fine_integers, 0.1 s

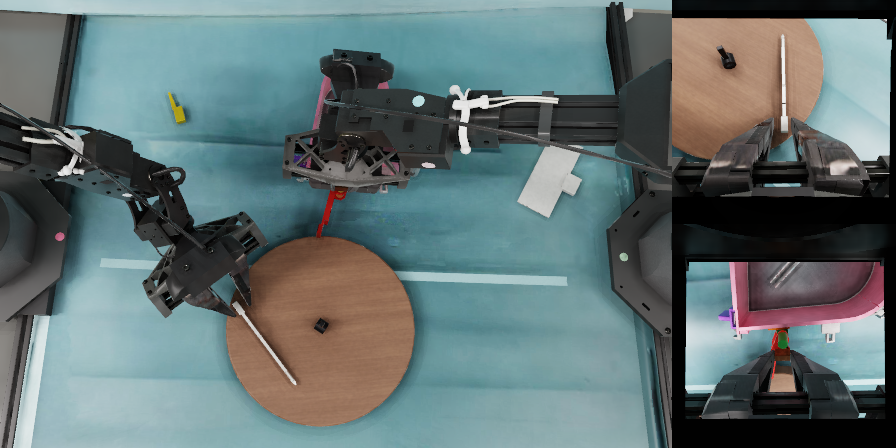R 87 3 67, 4 2 -100, -5 -100 -2, 17. L -76 132 44, -55 -46 -69, -63 78 -2, 19. Camera -184 37 815, 27 -3 -96, 2 -100 4
8689,268,6743,-31235,825,-600,1746,-7607,13244,4353,7793,-22308,3573,1920

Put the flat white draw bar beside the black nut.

8687,285,6756,-31232,813,-611,0,-7481,13605,4276,7686,-21461,3783,1952
